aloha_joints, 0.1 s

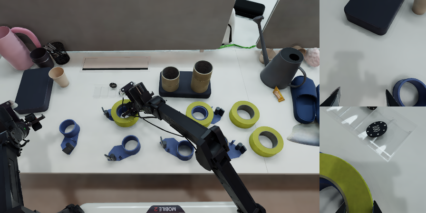R joints 43 142 126 -29 1 0, 476 139 67, 49 47 -74, 67 -74 -2, 26. L joints 35 74 61 -30 2 -1, 316 516 188, 58 40 -71, 57 -82 0, 48. Camera -8 -1 849, 51 2 -86, 0 -100 -2
[0.610, 1.296, 1.069, -0.528, 0.028, -0.009, 0.55, 0.759, 2.483, 2.193, -0.512, 0.019, 0.002, 0.30]

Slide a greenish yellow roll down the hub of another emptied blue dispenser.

[0.605, 1.289, 1.063, -0.529, 0.029, -0.006, 0.56, 0.759, 2.483, 2.193, -0.512, 0.018, 0.002, 0.15]
